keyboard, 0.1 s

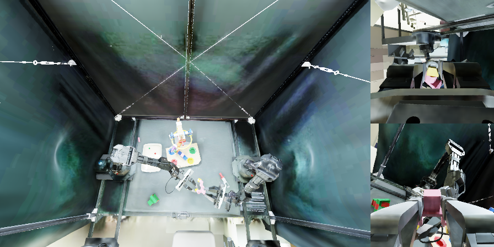R 137 1005 44, -97 -20 17, 25 -49 84, 19. L 93 1077 58, 75 31 -58, 62 -1 79, 16. Camera 1240, 2 90 44, 100 -2 0

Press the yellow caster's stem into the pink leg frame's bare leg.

R> x19 L> a1 f1 w1 x16
